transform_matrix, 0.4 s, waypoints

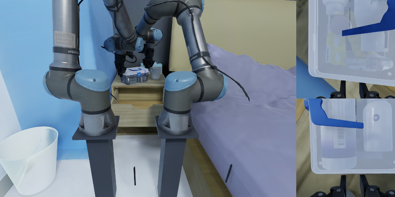R 699 -80 82, -10 10 -99, 83 56 -3, 23. L 565 130 77, 29 7 -95, -78 -56 -28, 24. Camera -563 -1 375, 91 -7 -40, -6 -100 3
right matrix: -0.554 0.826 -0.100 0.699 0.821 0.562 0.101 -0.080 0.140 -0.026 -0.990 0.082; gripper: 0.023
left matrix: 0.550 -0.782 0.292 0.565 -0.828 -0.555 0.074 0.130 0.105 -0.283 -0.953 0.077; gripper: 0.024

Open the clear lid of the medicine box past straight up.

right matrix: -0.523 0.850 -0.056 0.697 0.828 0.523 0.203 -0.082 0.202 0.060 -0.978 0.086; gripper: 0.024
left matrix: 0.553 -0.717 0.424 0.541 -0.826 -0.536 0.172 0.114 0.104 -0.446 -0.889 0.079; gripper: 0.047
